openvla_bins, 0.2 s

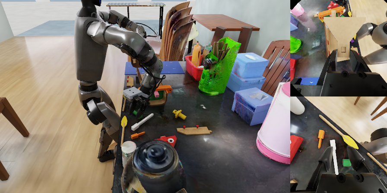R -46 77 746, -42 89 16, -67 -43 61, 35. L -23 -229 1024, 5 96 -28, -99 8 8, 28. Camera 519, 0 -84 -54

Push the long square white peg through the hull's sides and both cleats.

134 128 130 130 126 122 113 128 128 128 128 128 128 0
